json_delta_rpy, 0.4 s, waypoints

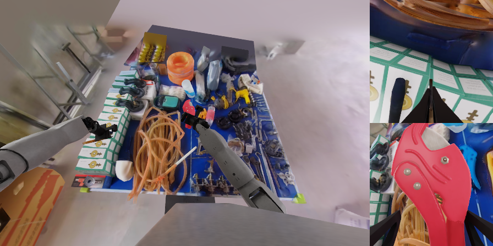R 625 37 266, 70 35 -62, -6 -84 -54, 86. L 507 576 199, 6 -11 -99, -96 -27 -3, 4. Base. Head 0 60. Camera 162 60 997, 50 0 -87, 0 -100 0

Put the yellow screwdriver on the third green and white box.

{"right": {"position": {"x": 0.2, "y": -0.4, "z": 0.0}, "rotation": {"roll": -0.9, "pitch": 0.2, "yaw": -0.3}, "grip": 0.50}, "left": {"position": {"x": -21.2, "y": 30.8, "z": -5.2}, "rotation": {"roll": 0.3, "pitch": 1.1, "yaw": -17.1}, "grip": 0.00}}
